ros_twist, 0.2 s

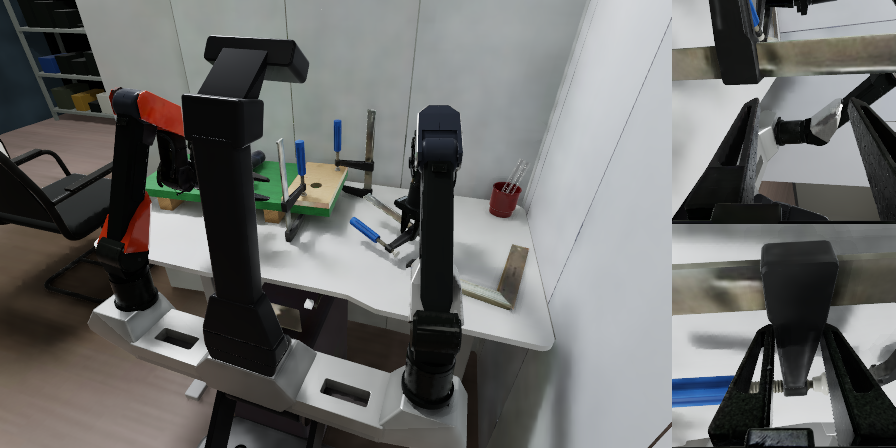R 387 -220 54, -4 13 -99, -48 -87 -10, 25. L 300 146 167, 26 -96 -14, -10 -18 98, 52. Camera -427 -311 610, 79 28 -55, 34 -94 -1

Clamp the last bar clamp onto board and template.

right_twist: {linear: {x: 0.053, y: -0.031, z: 0.025}, angular: {x: 0.13, y: -0.20, z: -0.64}}
right_gripper: {position: 0.000}
left_twist: {linear: {x: 0.000, y: 0.000, z: 0.000}, angular: {x: 0.00, y: 0.00, z: 0.00}}
left_gripper: {position: 0.054}
